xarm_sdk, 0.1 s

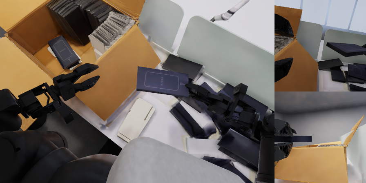R 444 39 282, -8 100 2, -5 2 -100, 12. L 273 368 307, 92 -24 -31, -35 -12 -93, 51. Camera 132 63 900, 27 20 -94, 59 -81 0
right.set_servo_cartesian([444.0, 38.9, 281.9, -88.8, 2.6, 4.8])
right.set_gripper_position(113)
left.set_servo_cartesian([272.6, 367.7, 307.1, -108.5, -11.0, -101.0])
left.set_gripper_position(466)

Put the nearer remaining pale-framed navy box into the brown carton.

right.set_servo_cartesian([444.2, 44.6, 286.6, -88.3, 2.2, 6.2])
right.set_gripper_position(0)
left.set_servo_cartesian([280.4, 327.0, 301.9, -102.9, -8.6, -113.0])
left.set_gripper_position(457)
